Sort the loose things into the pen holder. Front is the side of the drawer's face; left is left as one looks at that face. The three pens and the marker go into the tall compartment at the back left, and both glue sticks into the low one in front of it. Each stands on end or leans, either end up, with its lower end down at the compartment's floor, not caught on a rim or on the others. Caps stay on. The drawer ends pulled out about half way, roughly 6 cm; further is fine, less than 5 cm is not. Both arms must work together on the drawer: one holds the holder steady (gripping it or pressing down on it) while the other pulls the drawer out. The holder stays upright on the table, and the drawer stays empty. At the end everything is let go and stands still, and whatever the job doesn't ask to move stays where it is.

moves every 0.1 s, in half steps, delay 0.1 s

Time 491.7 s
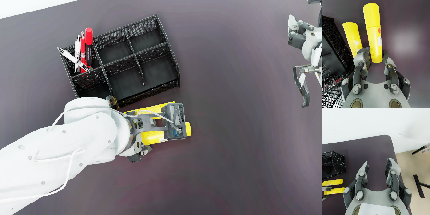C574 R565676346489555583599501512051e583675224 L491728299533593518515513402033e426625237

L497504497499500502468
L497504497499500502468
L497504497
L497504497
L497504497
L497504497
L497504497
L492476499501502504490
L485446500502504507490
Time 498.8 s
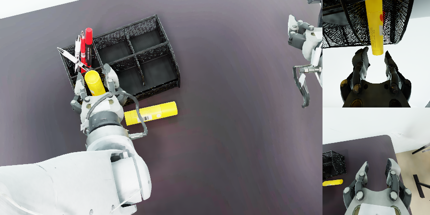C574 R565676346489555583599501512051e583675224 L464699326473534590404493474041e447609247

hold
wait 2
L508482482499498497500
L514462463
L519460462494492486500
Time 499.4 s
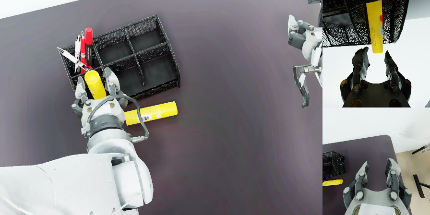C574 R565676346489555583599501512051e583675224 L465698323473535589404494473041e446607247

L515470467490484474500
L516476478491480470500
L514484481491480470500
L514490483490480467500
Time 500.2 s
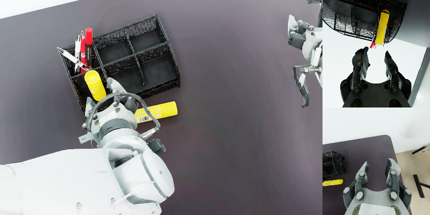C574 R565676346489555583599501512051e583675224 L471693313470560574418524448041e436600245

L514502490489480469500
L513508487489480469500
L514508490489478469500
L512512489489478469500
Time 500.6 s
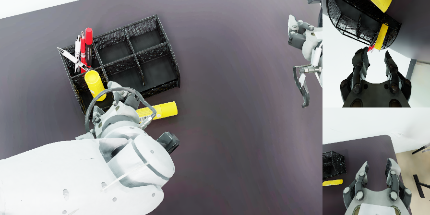C574 R565676346489555583599501512051e583675224 L474694310475572565434536434041e431600244

L513512494491480470500
L511516493489480469500
L510516495489480469500
L509518497489478469500
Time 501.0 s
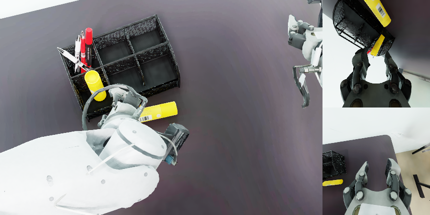C574 R565676346489555583599501512051e583675224 L477697308484582555453543423041e427603242

L510518495489478469500
L509520497488480471510
L508522496488480471510e476534484
L507522498489478469507e476536482
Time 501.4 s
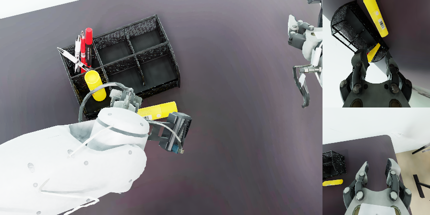C574 R565676346489555583599501512051e583675224 L480702307495588546474544414047e423607240

L507524498489478469500
L506524500489478469500
L506524500489478469500
L502524501490480472500
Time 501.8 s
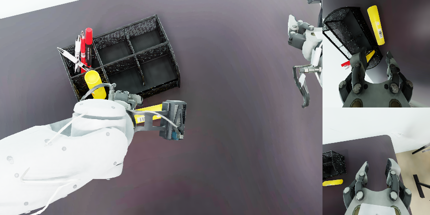C574 R565676346489555583599501512051e583675224 L482707306509592539497539408051e420614237

L501520503491484476500
L499516502491486482500
L499512502494488486500
L499512502494490486500
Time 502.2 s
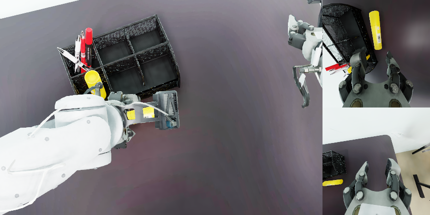C574 R565676346489555583599501512051e583675224 L483711306520592535513533406051e418618234

L497514501494490486500
L499514504496490486500
L499510502497492491500
L497504501497496495500
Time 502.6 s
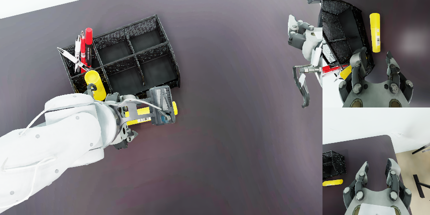C574 R565676346489555583599501512051e583675224 L483714306526591533522528406051e417621233

L497498503
L495498503
hold
hold
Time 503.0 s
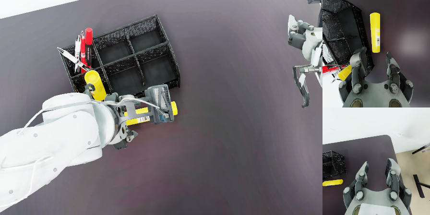C574 R565676346489555583599501512051e583675224 L483714307527590533523527407051e417621233

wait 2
L503520503500498500500
L504538506500496500500
L506544502
L504530501
L504524501
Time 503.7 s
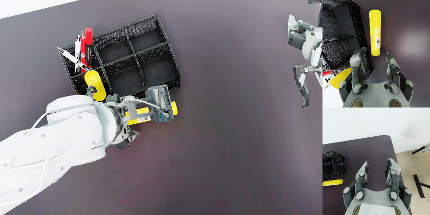C574 R565676346489555583599501512051e583675224 L483720308527590533525527407051e419624233

L504522501
L503522499
L502518501
L502518501
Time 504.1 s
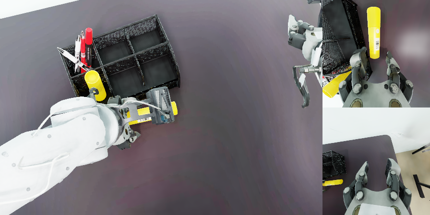C574 R565676346489555583599501512051e583675224 L484724308527590533526527407051e422626234

L503514499
L503512499501500503482
L503514499501500503482
L501512496500500500460
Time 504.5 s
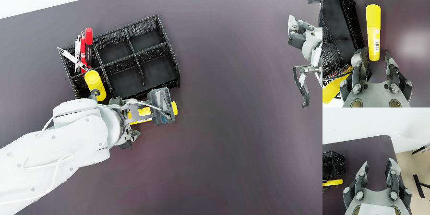C574 R565676346489555583599501512051e583675224 L484726309526590535526528408036e423628234

L502510492498502499464
L502506494499502502470
L502506494499500502470
L502506494499500502470
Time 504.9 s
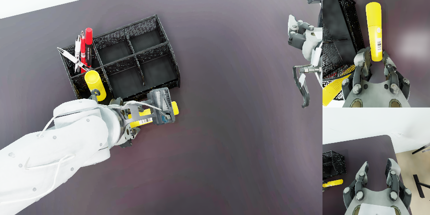C574 R565676346489555583599501512051e583675224 L484726309527590535526528408031e423628234

L502506494
L502506494
L502506494
L502506494
L502506494
L496478492501504503490
L490450493503506505490
L481422507508512515490
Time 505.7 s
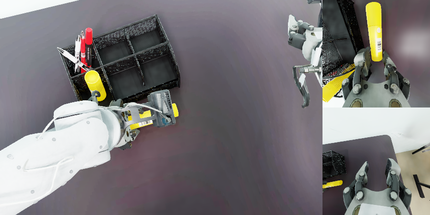C574 R565676346489555583599501512051e583675224 L483723308525591534524528407031e421625234

L476412515515520526490
L477416518518524529490
L474426515516524528490e483460501
L474432517516524528490e486466498
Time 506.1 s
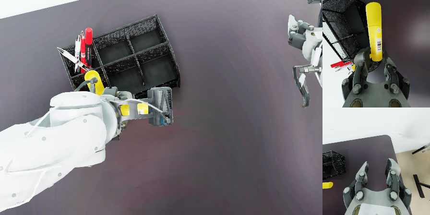C574 R565676346489555583599501512051e583675224 L478708310515591540505539408031e417616234

L475434519517522526490
L476436517517522526490
L472442516518522529490
L472446514518522529490
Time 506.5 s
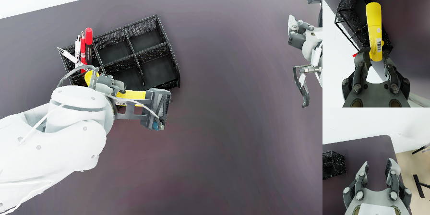C574 R565676346489555583599501512051e583675224 L473695314504587549482548414031e415608234

L473450512516522528490
L473452512516522530490
L475454513516522530490
L477460512516524528490
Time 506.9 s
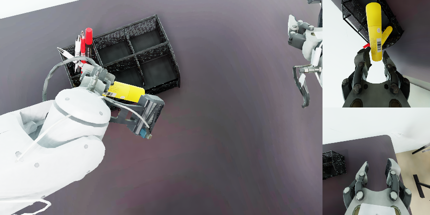C574 R565676346489555583599501512051e583675224 L467685316495581558458551425031e413601234

L476462509516524528490e489482490
L477468505516522528490e489486490
L481470507516522528490
L484474503516522530490
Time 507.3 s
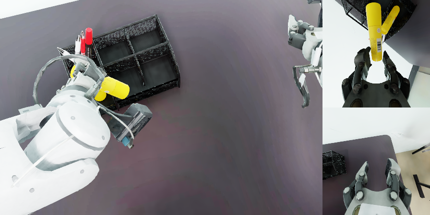C574 R565676346489555583599501512051e583675224 L462677318489570570433547442031e411596232

L484476503516522528490
L487482500514522528490
L488484498514522530490
L494488498516524530490
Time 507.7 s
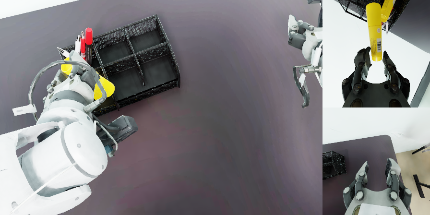C574 R565676346489555583599501512051e583675224 L460673319488561578418539457031e411593231

L499490497516524528490
L502496494516522528490
L504498493516522528490
L510504489514524530490e522486516
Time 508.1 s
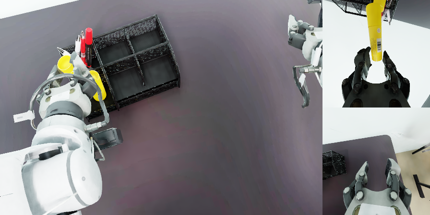C574 R565676346489555583599501512051e583675224 L460672318490548587406524475031e412591232

L512504489514522530490e526486517
L510502495509514518490
L508504494506510513490
L512502495508512513490
